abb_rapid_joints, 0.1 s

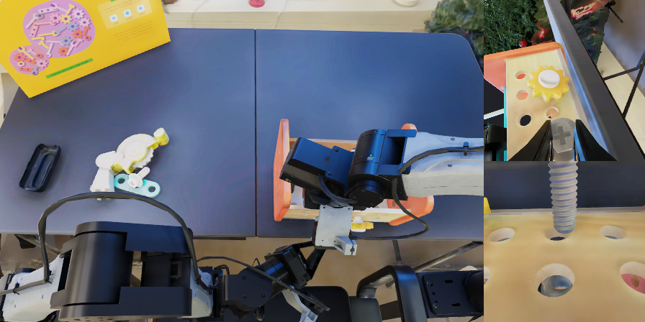R joints 67 98 68 -53 19 -110, 181 -119 73, 35 -2 -94, 7 100 0, 32. L joints -90 135 50 78 -29 102, 87 -105 31, 49 -86 -12, 18 23 -96, 20. Camera -71 52 670, 48 -3 -88, -4 -100 1
T_ROB_R: MoveAbsJ [66.8,98.2,68.2,-52.8,19.4,-110.2], vmax, fine, tool0;
T_ROB_R: g_MoveTo 31.8;
T_ROB_L: MoveAbsJ [-89.6,135.0,49.9,77.6,-29.0,101.8], vmax, fine, tool0;
T_ROB_L: g_MoveTo 19.6;

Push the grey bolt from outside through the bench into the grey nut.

T_ROB_R: MoveAbsJ [65.9,98.9,68.7,-52.8,21.2,-111.0], vmax, fine, tool0;
T_ROB_R: g_MoveTo 21.2;
T_ROB_L: MoveAbsJ [-91.7,134.5,50.4,77.0,-31.1,100.2], vmax, fine, tool0;
T_ROB_L: g_MoveTo 0.0;
